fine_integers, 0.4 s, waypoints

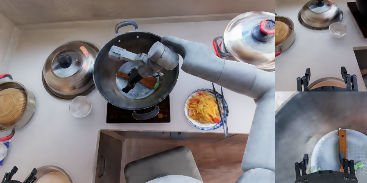R 484 -18 140, 22 56 -80, 82 -55 -16, 70. L 259 425 208, 76 -31 -57, -37 -93 1, 70. Camera 146 -56 874, 36 1 -93, -31 -94 -13
48439,-1829,13975,-23553,-11891,-6525,7040,25858,42535,20848,25887,-4888,13467,7040

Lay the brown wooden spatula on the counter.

51051,-6369,12183,-25458,-12750,-6321,7040,25858,42535,20848,25887,-4889,13467,7040
